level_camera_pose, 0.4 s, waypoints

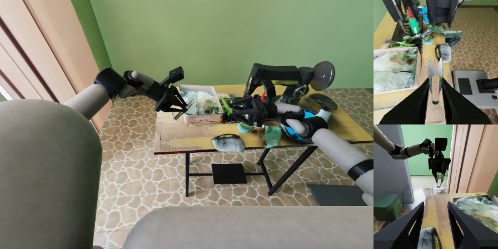R 161 370 428, -100 -1 1, 1 -1 100, 45. L -9 373 444, 80 60 0, 1 -1 -100, 23. Base. Camera 527, 0 72 70, 100 0 0
R540593357400499501501499600045 L498593361580560500501499400023 B500500500

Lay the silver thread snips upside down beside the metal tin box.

R543591355400500501501499600045 L494602361560580501502500400000
